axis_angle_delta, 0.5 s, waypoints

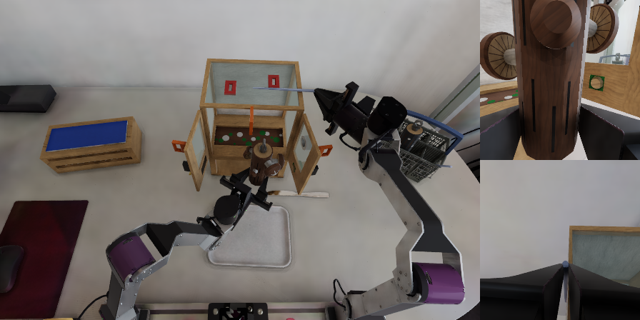R 504 -212 369, 82 57 -1, 0 -1 -100, 6. L 379 -69 163, 84 -54 -4, -54 -84 -2, 51. Camera 5 1 848, 52 -1 -85, -1 -100 1

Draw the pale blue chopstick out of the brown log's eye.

right position: 0.0 0.0 0.0; rotation: -0.01 0.06 1.00 0.1; gripper: 0.0
left position: -2.7 1.4 0.8; rotation: -0.83 -0.56 0.04 1.3; gripper: 1.0
